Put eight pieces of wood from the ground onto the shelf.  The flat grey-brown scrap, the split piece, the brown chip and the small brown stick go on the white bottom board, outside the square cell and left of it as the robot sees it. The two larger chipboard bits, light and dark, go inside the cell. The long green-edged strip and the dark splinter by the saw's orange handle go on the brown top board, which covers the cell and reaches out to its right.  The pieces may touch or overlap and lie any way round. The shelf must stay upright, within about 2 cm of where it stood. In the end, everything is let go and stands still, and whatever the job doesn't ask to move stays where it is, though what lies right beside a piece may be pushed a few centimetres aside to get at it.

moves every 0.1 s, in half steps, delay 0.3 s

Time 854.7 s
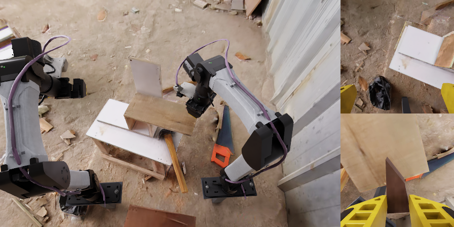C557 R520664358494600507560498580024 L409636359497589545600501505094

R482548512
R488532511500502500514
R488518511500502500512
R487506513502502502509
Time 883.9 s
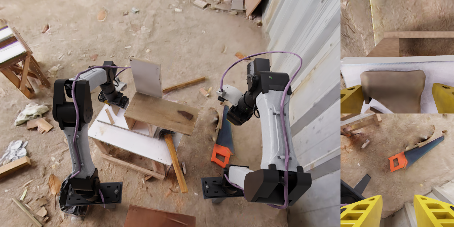C557 R557654348492597524563486577035 L431709394501600506594501467074

L495484497
L492468492496502501500
L480442494
L469416497496500501500
L446416504498496500500
L421422504498492500500
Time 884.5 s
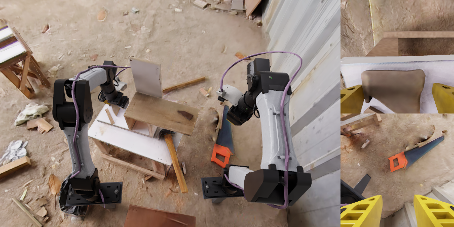C557 R557654348492597524563486577035 L431707395501600505594501467074

L385450508496486501500
L363474512494482501500
L345510514492476502500
L338540510490474500500
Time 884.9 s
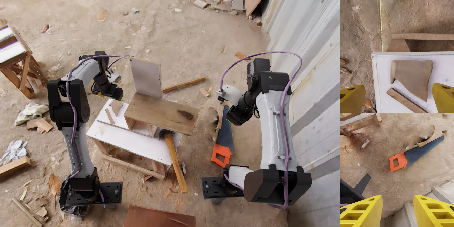C557 R557654348492597524563486577035 L421695399501600508596501472074

L339564497488470501493
L343572494492468500493
L355584485494464501493
L363596484498462502500
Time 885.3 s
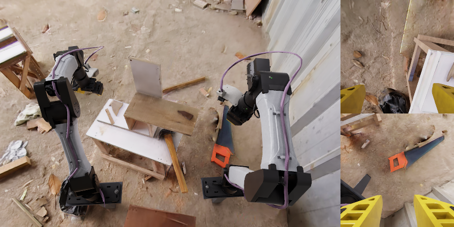C557 R557654348492597524563486577035 L395698404500600507599501489072

L375612475498460502495
L382624469501458504500
L393638454498458502495
L401646444497458503500
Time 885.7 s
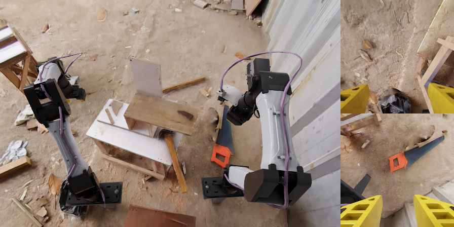C557 R557654348492597524563486577035 L373712401499600505600500510064

L405648442497458503495
L404648440497460503500
L406648439497462503500
L408648439495466503500
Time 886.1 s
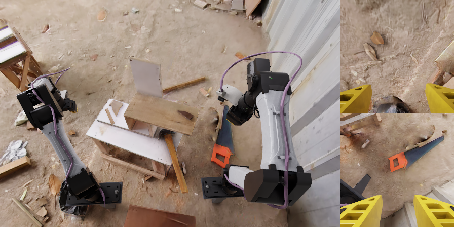C557 R557654348492597524563486577035 L358734393500600503595499531059

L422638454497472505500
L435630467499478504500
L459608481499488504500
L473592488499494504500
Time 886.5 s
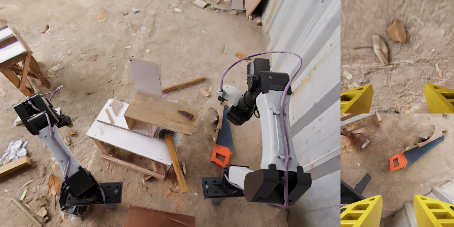C557 R557654348492597524563486577035 L346759383502600500588498548057

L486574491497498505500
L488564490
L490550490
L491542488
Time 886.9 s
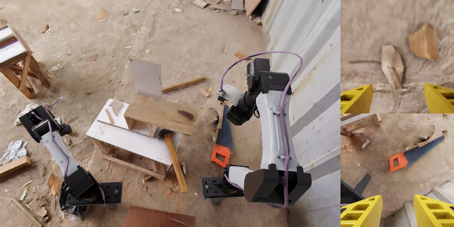C557 R557654348492597524563486577035 L342775381502600501585498552057

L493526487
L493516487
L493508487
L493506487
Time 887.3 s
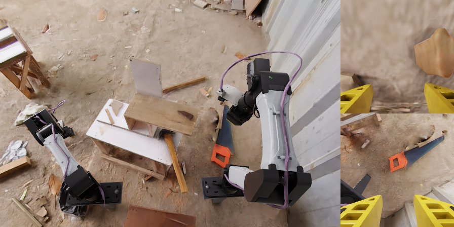C557 R557654348492597524563486577035 L342782381501600501585499552057

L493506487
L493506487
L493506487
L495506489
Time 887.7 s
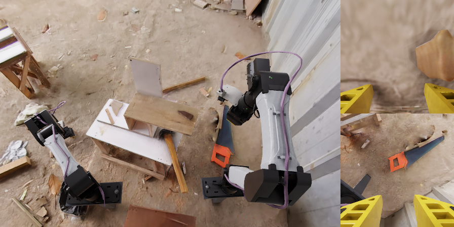C557 R557654348492597524563486577035 L342782382501600501585499552057

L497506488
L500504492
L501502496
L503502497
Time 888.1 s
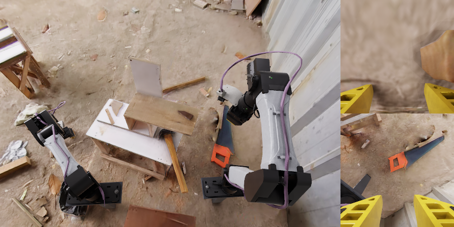C557 R557654348492597524563486577035 L341783381500600500585500552057

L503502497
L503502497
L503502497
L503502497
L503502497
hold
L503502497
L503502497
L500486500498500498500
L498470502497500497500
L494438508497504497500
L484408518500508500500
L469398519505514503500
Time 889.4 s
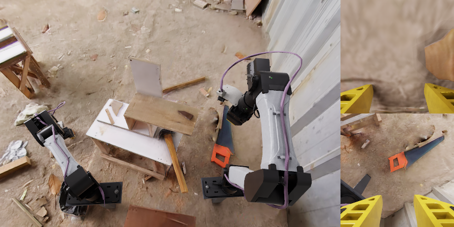C557 R557654348492597524563486577035 L341783380500600499585500553057

L456388522510518508500
L439404501512528510500
L429432475510538510500
L419460451510548508500
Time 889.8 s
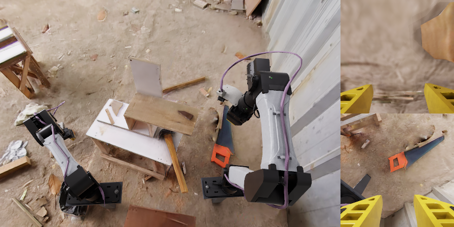C557 R557654348492597524563486577035 L342777378504600495587499550057

L414476435508554508500
L418480447510552508500
L424484462510548510500
L444498490510540510500
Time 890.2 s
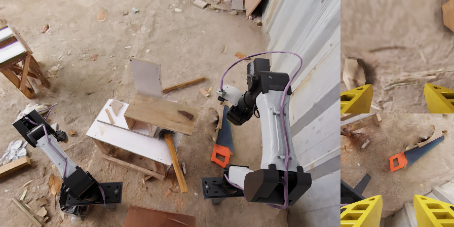C557 R557654348492597524563486577035 L334775367504600495593498536057

L462516506508534508500
L475530518508524508500
L489540517505516505500
L495534513505510503500
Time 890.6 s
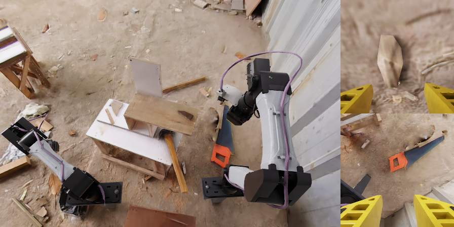C557 R557654348492597524563486577035 L325776359501600497598499520057

L489524517505508503500
L488508519505506505500
L495508515505506503500
L504508509504506501500
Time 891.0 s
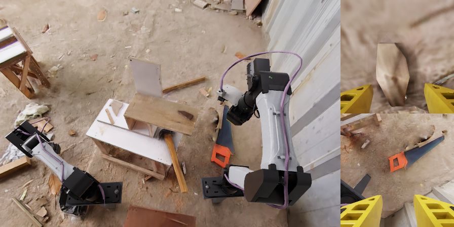C557 R557654348492597524563486577035 L324782359500600497599500516057

L504508509504506501500
L504508509504506499500
L504508509504506499500
L504508509504506501500
L505508511504506501500
L504508509
L504508507
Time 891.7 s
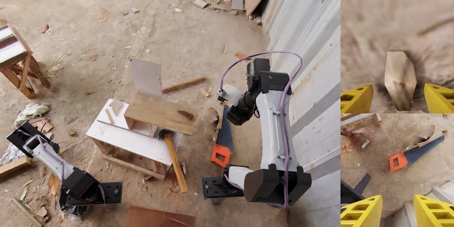C557 R557654348492597524563486577035 L323782360499600498599501515057

L506508507
L506508507
L505508505
L505508505502502500462
L506508507502502500462
L509506504502502498479
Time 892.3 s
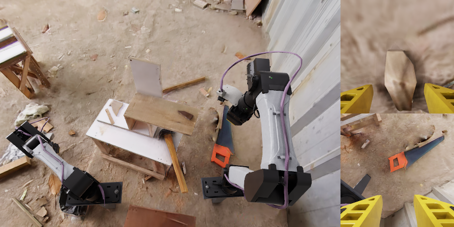C557 R557654348492597524563486577035 L323782360499600498599501514057

L511506504501502496489
L511506504501502496489
L511506504501502496489
L511496504
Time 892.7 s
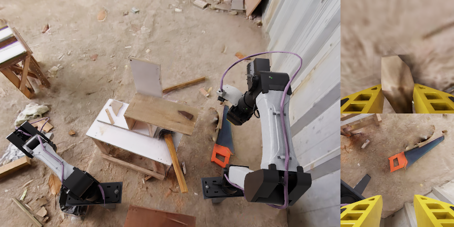C557 R557654348492597524563486577035 L322782360497600499599503514031

L509486504
L506466507
L504446509
L502416510
L496384511
L481368517
L461356529508498508490
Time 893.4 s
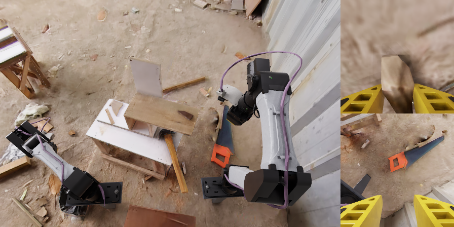C557 R557654348492597524563486577035 L325782359500600498599500513031

L454380533509498512490
L465410526508498508490
L477436517505498505490
L484446512
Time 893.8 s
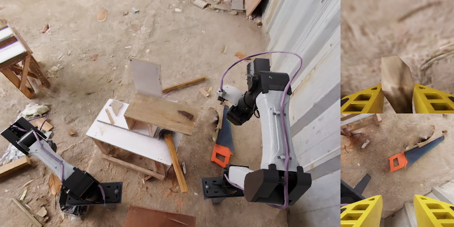C557 R557654348492597524563486577035 L325771359502600497599499513031

L482446512
L481446515503498505490
L475446516504498507490
L475452516504498507490
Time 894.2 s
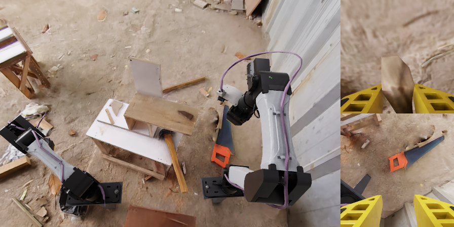C557 R557654348492597524563486577035 L325770359502600497599498513031

L482468512503498505490
L491490506
hold
L500506500
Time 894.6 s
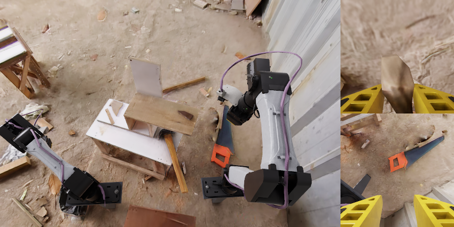C557 R557654348492597524563486577035 L323763361500600499599500513031

L500508498
L502510498
L503510497
L503510497
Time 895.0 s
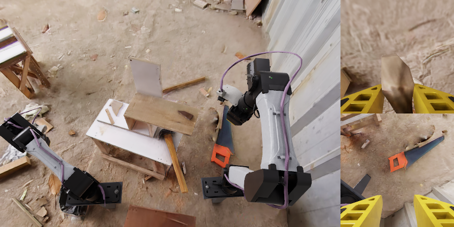C557 R557654348492597524563486577035 L322762362499600499599501514031

L503510497
L503510497
L503510497
L503510497
L503510497
L516496500
L528484506
L559448517502504498490
L573402533504506499490
L575352553511510502490
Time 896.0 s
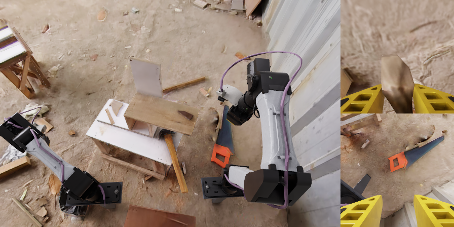C557 R557654348492597524563486577035 L324763361501600498599500514031

L566324573518510506490
L577324567516512500490
L596338552510512492490
L611354537505514485490
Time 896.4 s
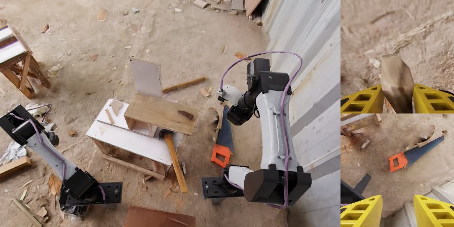C557 R557654348492597524563486577035 L339751365504600497600496508031

L619360527502514481490
L624360523500516480490
L626358523500516482490
L632364521500516482490
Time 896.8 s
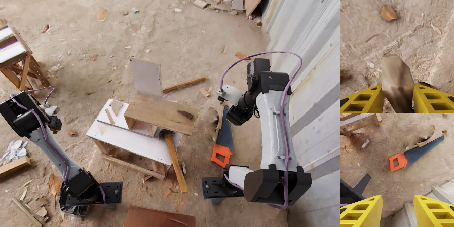C557 R557654348492597524563486577035 L353729375506600501600494499031

L636366523500516482490
L642376521500516482490
L648384518500516482490
L656398510498514484490
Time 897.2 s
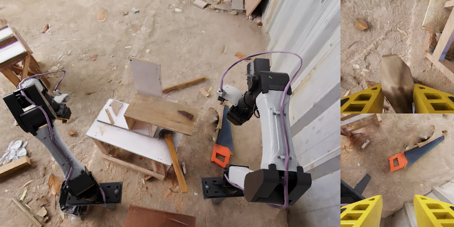C557 R557654348492597524563486577035 L372712381514599498598486488031

L661408505496514484490
L664424502497512486490
L666434499497510486490
L665448496497508488490
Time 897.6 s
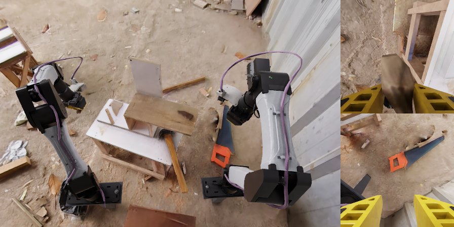C557 R557654348492597524563486577035 L396700386519598494595480476031

L664458492499506488490
L646474492502502491490
L627488492503498493490
L594514497505494495490
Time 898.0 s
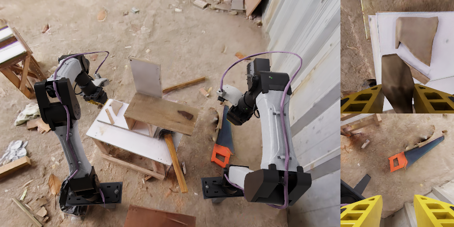C557 R557654348492597524563486577035 L423695388523597489591475468031

L570532503509492494490
L541544501507492494490
L525548503507494496490
L517538504507496496490
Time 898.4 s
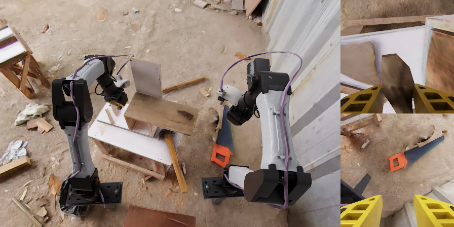C557 R557654348492597524563486577035 L442699385523596486590473465031

L510534500505498497490
L510522498503498495514
L508514498501500496512
L506506499501500496509
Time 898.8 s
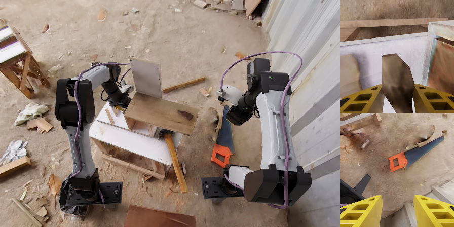C557 R557654348492597524563486577035 L444706385524596488591474468031

L505506497
L505506495
L505506495
L503504495
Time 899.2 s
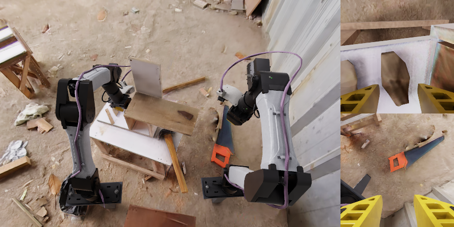C557 R557654348492597524563486577035 L444707385524596489591474467042

L503502495
hold
hold
hold
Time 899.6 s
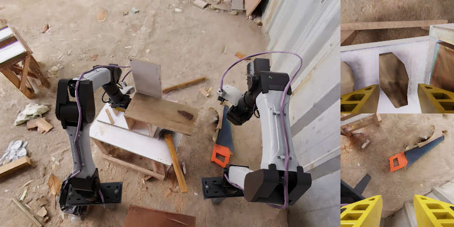C557 R557654348492597524563486577035 L445707385525596489590472468042

L496486493498500500500
L493470489494500501500
L480446492
L467422497
L442416515502496502500
L417422523505490503500
L381444527504482507500
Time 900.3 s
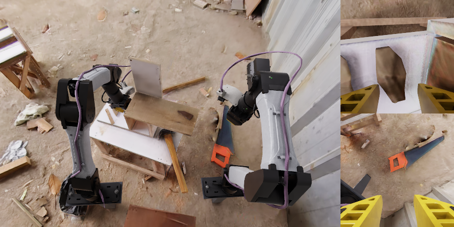C557 R557654348492597524563486577035 L444704384525596486590472468042

L360462534505476511500
L340480538503470514500
L330500538500464516500
L327518535498460519506
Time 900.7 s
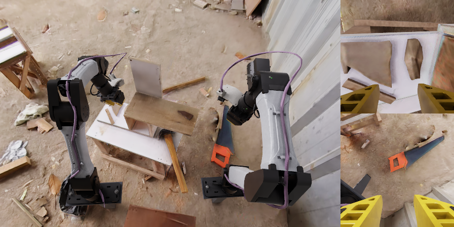C557 R557654348492597524563486577035 L430695390527596493593473477042

L327526535500456520506
L332540530503452522506
L335552531505448521500
L340574528505444523505
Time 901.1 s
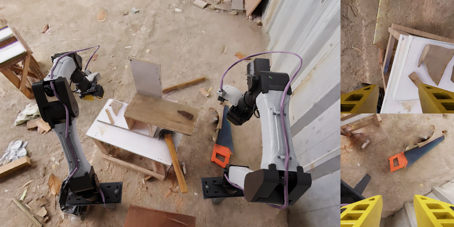C557 R557654348492597524563486577035 L403698397522597500597478498047

L345590529508442525500
L357608520508442527505
L368618515508442527500
L382630504506442525505
